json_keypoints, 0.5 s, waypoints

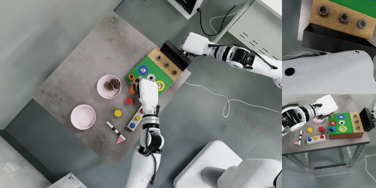R 549 -235 103, 12 32 -94, 94 26 20, 10, tips -38 132 187, -45 164 207, -50 121 152, -70 125 143, -91 131 136. L 551 30 166, 44 -10 -89, 44 -85 30, 11, tips 22 105 201, 22 152 212, 33 118 159, 55 122 155, 77 127 151. Camera 441 145 1001, 12 -11 -99, -69 -73 0
{"right": {"points": [535.1, -272.7, 216.3, 534.6, -238.8, 100.2, 563.3, -230.9, 106.3], "thumb": [-38.1, 132.2, 186.9], "index": [-45.4, 163.5, 206.6], "middle": [-50.0, 121.4, 152.0], "ring": [-70.2, 124.8, 143.0], "little": [-91.1, 130.6, 136.0]}, "left": {"points": [498.4, 41.1, 273.4, 557.8, 16.5, 170.8, 544.2, 42.8, 161.4], "thumb": [21.9, 104.5, 200.5], "index": [22.3, 152.3, 211.7], "middle": [33.0, 118.1, 159.2], "ring": [54.9, 121.9, 154.7], "little": [76.6, 126.6, 150.8]}}

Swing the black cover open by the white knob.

{"right": {"points": [534.9, -275.9, 211.8, 535.1, -241.5, 96.1, 561.3, -234.3, 101.6], "thumb": [-38.1, 132.1, 186.9], "index": [-45.4, 163.6, 206.6]}, "left": {"points": [498.2, 41.2, 273.1, 555.3, 21.2, 169.0, 546.6, 38.2, 162.9], "thumb": [21.9, 104.4, 200.5]}}
